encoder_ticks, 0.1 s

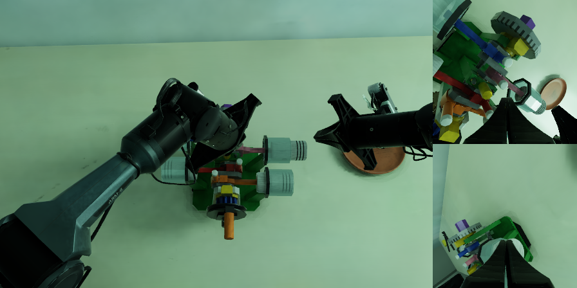R joints -4 103 -62 54 52 2, 379 -195 147, 31 62 -72, -54 -51 -67, 0. L joints -40 111 -95 -6 57 -79, 348 -19 190, 25 -31 -92, 60 -69 40, 0. Camera 18 12 855, 44 0 -90, -2 -100 -1
2004,3217,1344,2663,2642,2074,0,1594,3312,967,1983,2693,1145,0

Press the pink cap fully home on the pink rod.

1985,3237,1366,2700,2654,2050,0,1594,3310,961,2019,2710,1171,0
